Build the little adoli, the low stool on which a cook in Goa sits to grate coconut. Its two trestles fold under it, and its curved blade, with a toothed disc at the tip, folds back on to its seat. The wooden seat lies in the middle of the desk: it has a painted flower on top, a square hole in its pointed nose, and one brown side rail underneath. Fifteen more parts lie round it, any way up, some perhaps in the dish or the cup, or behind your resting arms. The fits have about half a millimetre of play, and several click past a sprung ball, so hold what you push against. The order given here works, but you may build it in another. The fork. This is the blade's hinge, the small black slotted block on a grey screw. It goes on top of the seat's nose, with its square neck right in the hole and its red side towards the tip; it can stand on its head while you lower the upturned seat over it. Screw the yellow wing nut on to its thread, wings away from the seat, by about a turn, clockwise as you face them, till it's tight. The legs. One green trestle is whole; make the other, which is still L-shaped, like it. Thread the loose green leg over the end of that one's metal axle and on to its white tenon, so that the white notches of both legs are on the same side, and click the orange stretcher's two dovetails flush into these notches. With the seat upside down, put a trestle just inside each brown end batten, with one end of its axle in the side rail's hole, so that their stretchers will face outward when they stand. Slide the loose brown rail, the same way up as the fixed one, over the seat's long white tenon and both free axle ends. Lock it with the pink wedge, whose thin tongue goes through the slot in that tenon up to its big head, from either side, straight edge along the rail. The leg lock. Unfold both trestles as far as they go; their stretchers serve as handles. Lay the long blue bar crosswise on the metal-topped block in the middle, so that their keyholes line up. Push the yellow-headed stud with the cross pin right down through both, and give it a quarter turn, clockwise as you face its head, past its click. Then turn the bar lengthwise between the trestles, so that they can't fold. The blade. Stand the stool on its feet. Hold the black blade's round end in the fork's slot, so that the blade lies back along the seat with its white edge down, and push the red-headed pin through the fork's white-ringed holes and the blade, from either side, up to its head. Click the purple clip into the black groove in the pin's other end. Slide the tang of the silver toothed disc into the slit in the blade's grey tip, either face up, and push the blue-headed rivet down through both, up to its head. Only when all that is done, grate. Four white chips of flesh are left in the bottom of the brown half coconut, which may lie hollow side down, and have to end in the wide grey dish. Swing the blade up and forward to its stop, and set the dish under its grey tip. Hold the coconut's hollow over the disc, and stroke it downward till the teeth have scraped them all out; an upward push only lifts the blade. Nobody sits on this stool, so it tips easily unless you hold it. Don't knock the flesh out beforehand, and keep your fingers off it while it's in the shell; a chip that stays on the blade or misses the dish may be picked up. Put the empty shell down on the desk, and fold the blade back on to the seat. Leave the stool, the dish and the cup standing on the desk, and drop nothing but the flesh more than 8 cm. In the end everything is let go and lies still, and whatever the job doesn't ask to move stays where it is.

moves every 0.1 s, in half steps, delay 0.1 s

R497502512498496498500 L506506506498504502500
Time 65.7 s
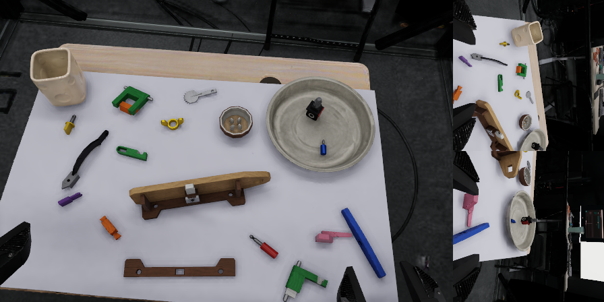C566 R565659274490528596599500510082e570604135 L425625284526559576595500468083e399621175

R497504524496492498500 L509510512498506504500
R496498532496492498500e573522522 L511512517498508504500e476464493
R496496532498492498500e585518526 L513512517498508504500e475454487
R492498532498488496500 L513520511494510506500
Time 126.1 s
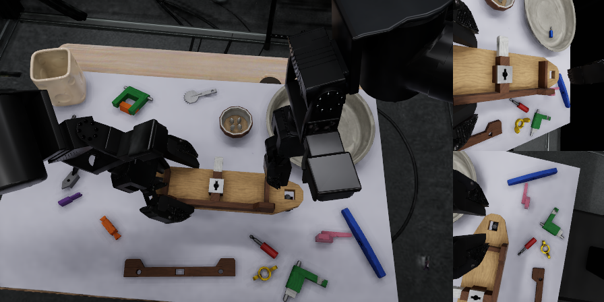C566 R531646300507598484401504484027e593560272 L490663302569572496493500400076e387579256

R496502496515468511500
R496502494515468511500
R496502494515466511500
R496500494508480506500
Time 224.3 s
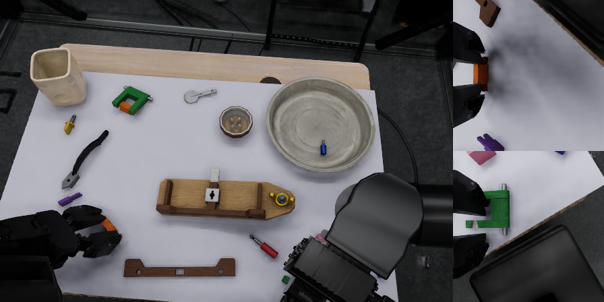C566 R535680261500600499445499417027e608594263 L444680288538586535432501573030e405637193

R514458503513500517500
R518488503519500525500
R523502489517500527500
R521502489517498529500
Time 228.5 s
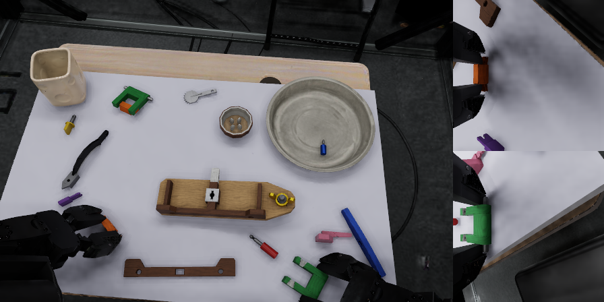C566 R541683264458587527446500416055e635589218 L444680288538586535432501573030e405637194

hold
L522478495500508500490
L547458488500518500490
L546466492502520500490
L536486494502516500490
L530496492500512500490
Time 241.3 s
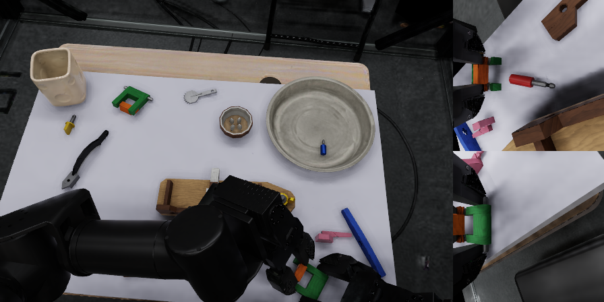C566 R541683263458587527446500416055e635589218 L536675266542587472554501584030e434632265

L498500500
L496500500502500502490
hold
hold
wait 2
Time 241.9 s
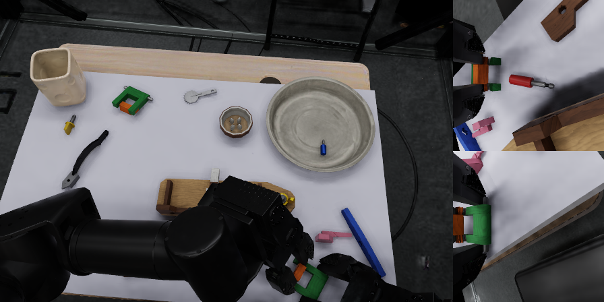C566 R541683263458587527446500416055e635589218 L536675266541587473554501584030e434631265

L500500498
L502502498502500502490
hold
hold
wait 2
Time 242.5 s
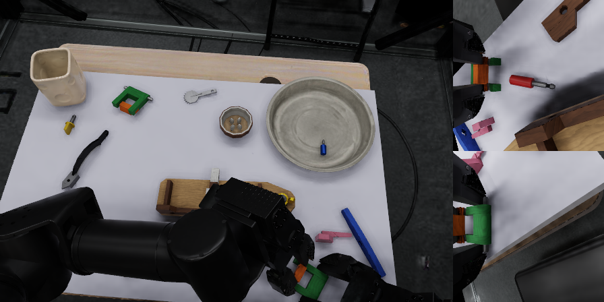C566 R541683263458587527446500416055e635589218 L536675266540588474554501584030e435631265

L498500500
L498502500498500498490
hold
L498502502
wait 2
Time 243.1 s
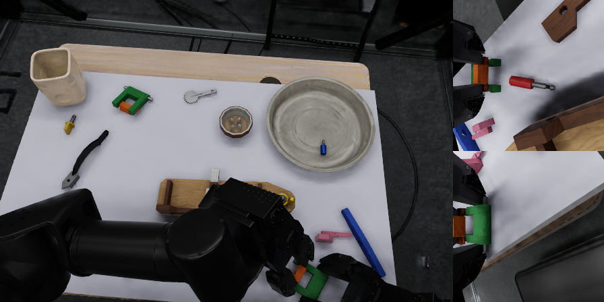C566 R541683263458587527446500416055e635589218 L536676266541587473554501584030e434632265

hold
hold
hold
L498500502500498502490
L498500504
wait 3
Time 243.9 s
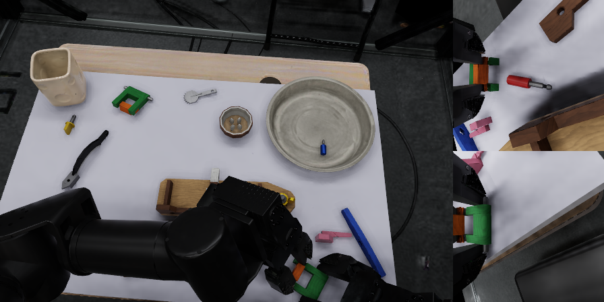C566 R541683263458587527446500416055e635589218 L535676266540587473553501585030e434631265

hold
L504498496
L504498494502502500490
L502498496
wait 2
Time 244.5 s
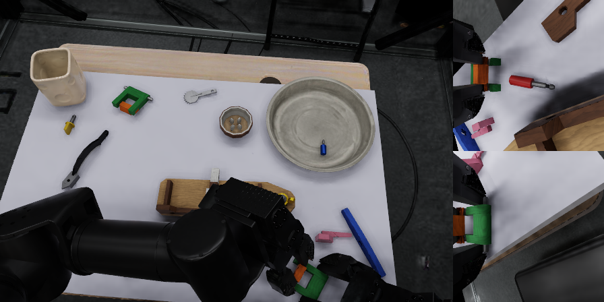C566 R541683263458587527446500416055e635589218 L536675266540588474554501584030e435631265

hold
L500502498
hold
L500504500
L500504500
L500508500
L500510500
L500510500
L498510500
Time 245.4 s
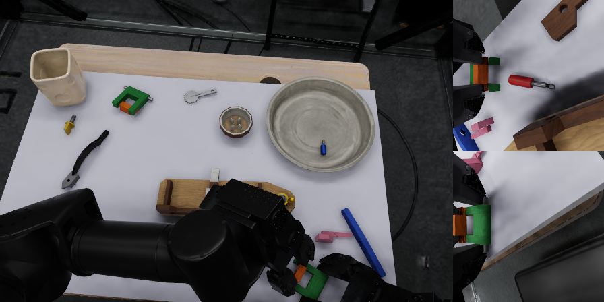C566 R541683263458587527446500416055e635589218 L536676266540588474554500584030e435631265

L500500500
hold
hold
hold
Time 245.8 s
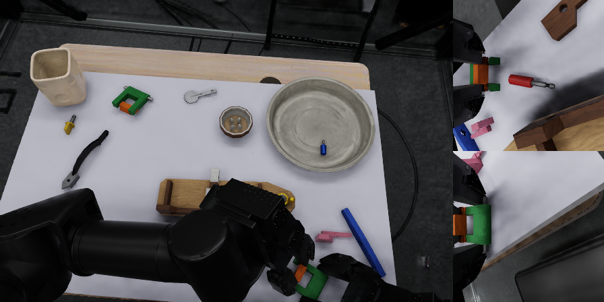C566 R541683263458587527446500416055e635589218 L536676266540588474554500584030e435631265

hold
L500498500
L500492500
L500494500
L500496500
hold
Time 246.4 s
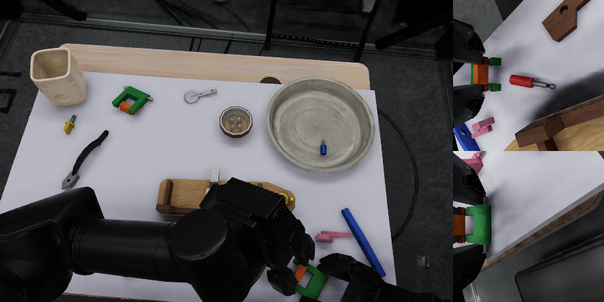C566 R541683263458587527446500416055e635589218 L536676266540588474554501584030e435631266

hold
L500498502
L502496504502500502490
L502496506
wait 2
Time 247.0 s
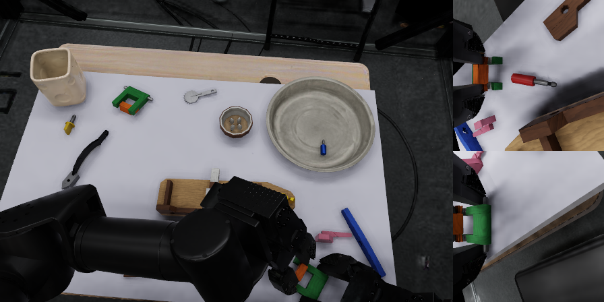C566 R541683263458587527446500416055e635589218 L536675266539588474554501584030e436630266

hold
hold
L498502500
L498502498498500502490
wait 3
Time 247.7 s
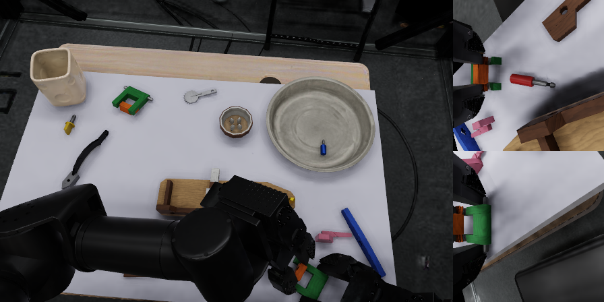C566 R541683263458587527446500416055e635589218 L536675266538588474554502584030e436630266

hold
L500502500
L500504500
L500504500
L500504500
L500506500
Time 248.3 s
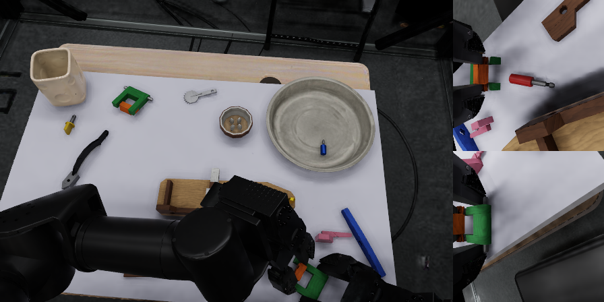C566 R541683263458587527446500416055e635589218 L536676266538588473554502584030e436630266

L500508500
L500508500
L496510500
L500500500
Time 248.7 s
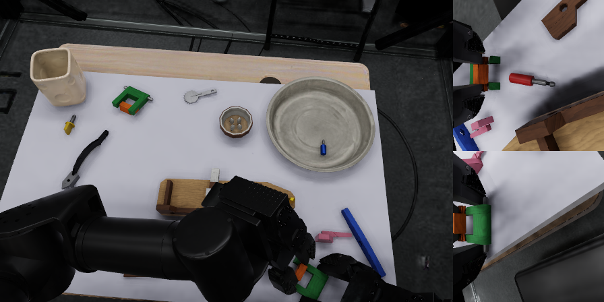C566 R541683263458587527446500416055e635589218 L536676266539588473554501584030e436631266

hold
hold
hold
hold
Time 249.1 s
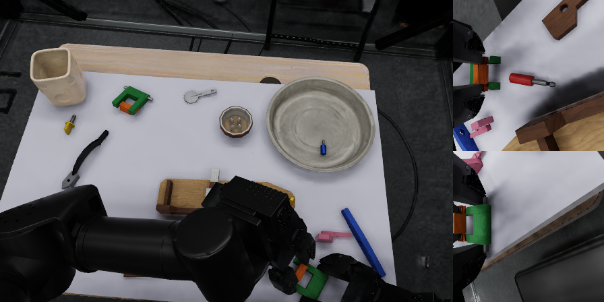C566 R541683263458587527446500416055e635589218 L536676266539588473554502584030e436631266

L500498500
L500494500
L500494500
L502496500
hold
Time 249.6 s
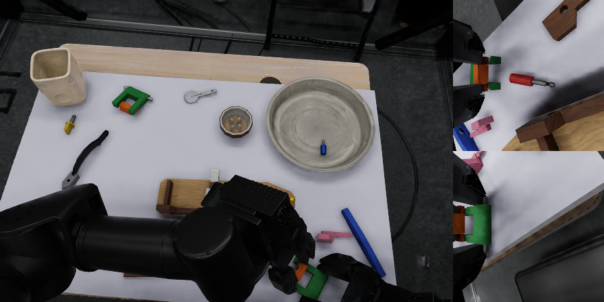C566 R541683263458587527446500416055e635589218 L536675267538589473554502584030e436630267

hold
L500498496502502498490
L500496494
L500498496
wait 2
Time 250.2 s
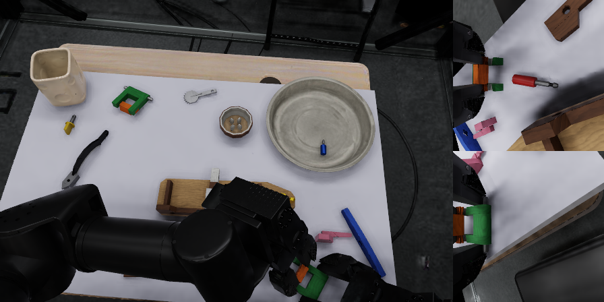C566 R541683263458587527446500416055e635589218 L536675266539588474555501584030e436630267

hold
L498502502
L496502502500498502490
L496502502
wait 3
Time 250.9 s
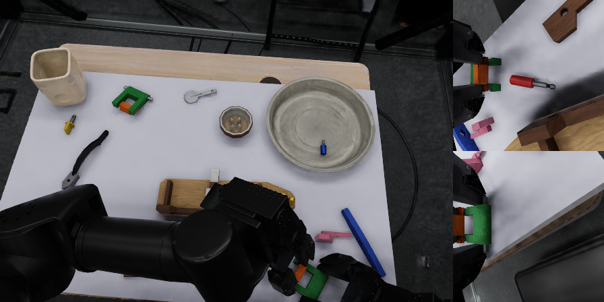C566 R541683263458587527446500416055e635589218 L536675266538589474554502584030e436630267

L502500500
L502500500500502498490
L502500500
hold
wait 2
